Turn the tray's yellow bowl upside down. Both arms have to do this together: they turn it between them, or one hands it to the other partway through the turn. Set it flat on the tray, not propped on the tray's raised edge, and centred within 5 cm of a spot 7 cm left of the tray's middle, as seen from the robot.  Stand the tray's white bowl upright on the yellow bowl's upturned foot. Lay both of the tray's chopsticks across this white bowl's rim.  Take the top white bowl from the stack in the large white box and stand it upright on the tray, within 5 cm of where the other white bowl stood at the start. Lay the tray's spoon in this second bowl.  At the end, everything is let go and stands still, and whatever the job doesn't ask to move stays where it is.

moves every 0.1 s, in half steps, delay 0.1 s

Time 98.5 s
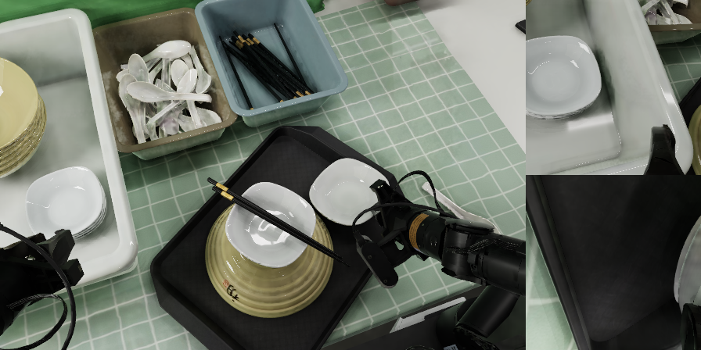C563 R548673324478579557441443557003 L439624293510564576598479505029

R501516496
R503514497
R506512496
R508512494
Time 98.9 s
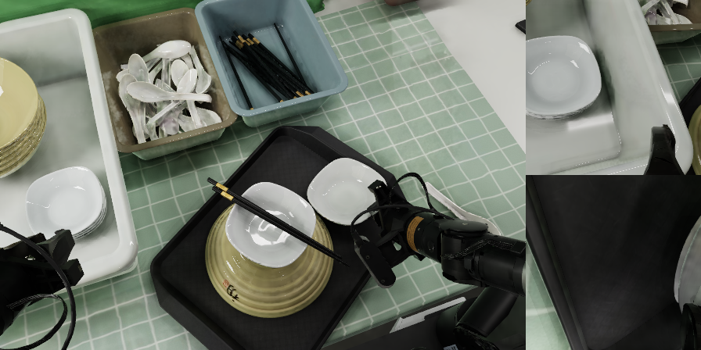C563 R547674325477578558442442556003 L439624293510564576598479505029

R508510494
R506510494
R508510494
R508510494
R508510494
R506510494
R506508494
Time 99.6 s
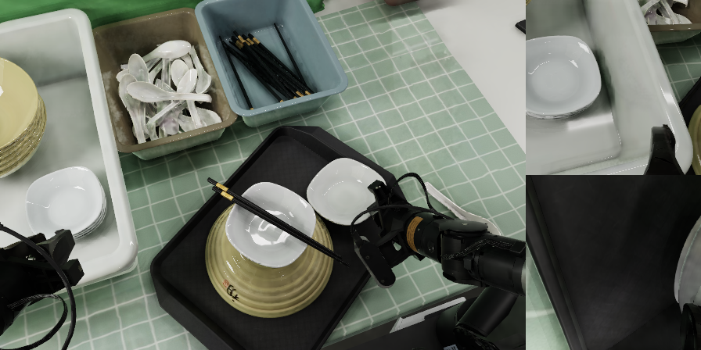C563 R547674325477579557442441557003 L440624293510564576598479505029

R506508496
R508506496
R508506496
R506506496499500497527
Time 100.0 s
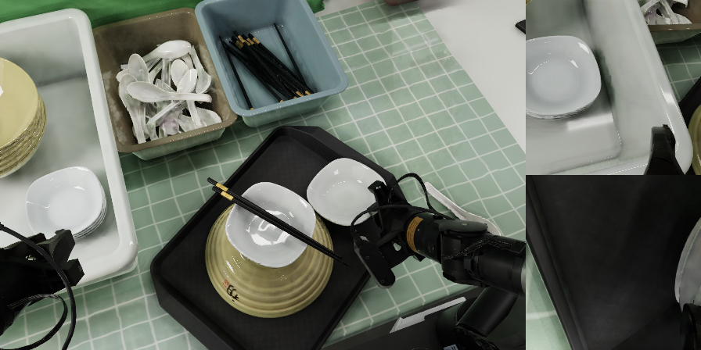C563 R547674324477579557442442557003 L440624293510564576598479505029

R505506497499500497527
R499496502502502501519
R490484511505502504500
R489482513504502506500
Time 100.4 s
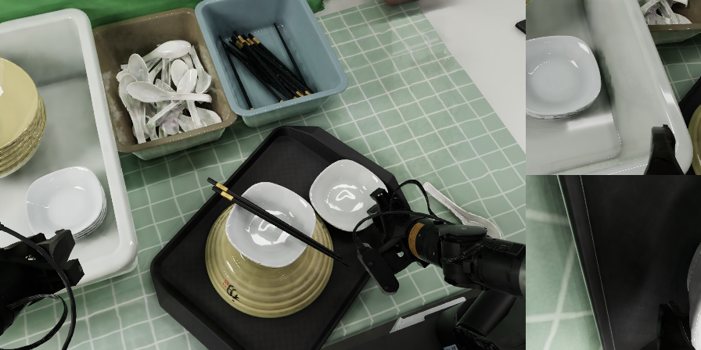C563 R549677322479581555441445559029 L440624293510564576598479505029

R490484511505500504500
R491490508
R497492501
R501490498
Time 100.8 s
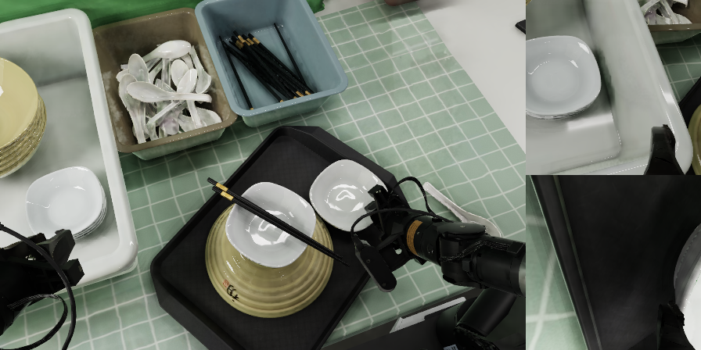C563 R548676323479580556441444558029 L440624293510564576598479505029

R503476491
R505464485
R510450482499504504500
R515442480495506503500
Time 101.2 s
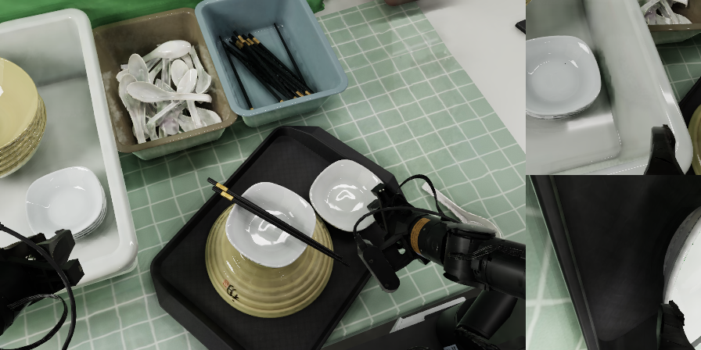C563 R549671322479580557442443558029 L440624293510564576598479505029

R523450489490514505500
R527462494485522506500
R535480503482532509500
R540490507482538511500
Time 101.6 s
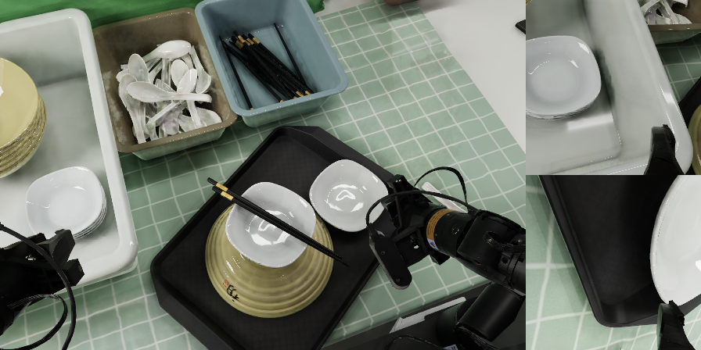C563 R554664321484583553450447569029 L440624293510564576598479505029

R541496509481540513500
R541500509481540513500
R540500511481540513500
R541504509479540512500
